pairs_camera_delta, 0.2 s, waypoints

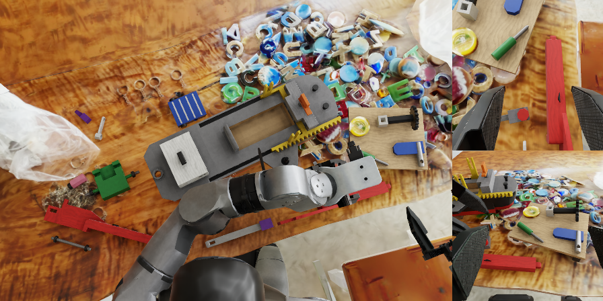R 353 92 678, -34 -83 45, 94 -32 11, 82. L 238 57 752, 65 -4 76, 29 93 -20, 54. Camera 846, 0 -23 -97

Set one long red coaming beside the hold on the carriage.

R: position x=+0 y=+0 z=+0 rotation rx=+0.4 ry=+0.0 rz=-0.2 | L: position x=+6 y=+28 z=+15 rotation rx=+0.3 ry=-0.2 rz=+1.9 grip=-1
